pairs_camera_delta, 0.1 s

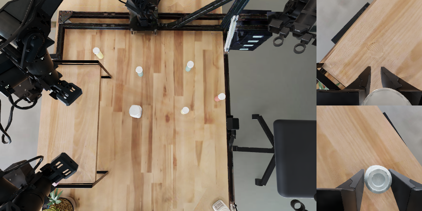R -319 -40 540, -23 44 87, -82 -57 7, 32. L -318 188 509, -25 -20 95, 79 -60 8, 14. Camera 730, 0 -13 -99

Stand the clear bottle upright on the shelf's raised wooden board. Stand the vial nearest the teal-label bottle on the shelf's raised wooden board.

R: position x=+0 y=-3 z=-3 rotation rx=-0.9 ry=-0.4 rz=+0.1 grip=+18 | L: position x=-5 y=-24 z=-2 rotation rx=+3.4 ry=-2.9 rz=-0.2 grip=-14
